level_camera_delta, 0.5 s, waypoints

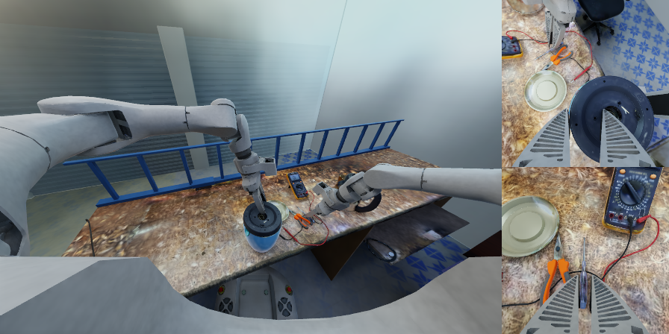R 316 625 501, -21 91 36, 86 0 52, 19. L 49 452 410, 30 95 -6, -14 -2 -99, 56. Base. Camera 656, 0 54 84, 100 0 0

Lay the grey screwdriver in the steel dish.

R499500498499500500501 L500500500500500500494 B500500500
